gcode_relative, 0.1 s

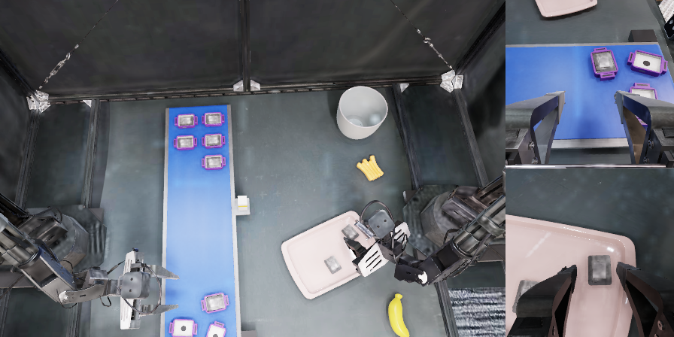R -12 -237 34, 58 44 -68, 58 -81 -3, 41. L -129 188 86, -2 -81 -59, -100 2 0, 52. Camera -238 21 1019, 39 -2 -92, -6 -100 0

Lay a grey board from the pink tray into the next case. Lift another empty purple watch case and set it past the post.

T1 G91 G1 X0.0 Y0.0 Z0.0 A0.0 B0.0 C0.0 S41.4
T2 G91 G1 X-15.1 Y2.6 Z-6.7 A-0.6 B0.6 C-0.6 S52.6
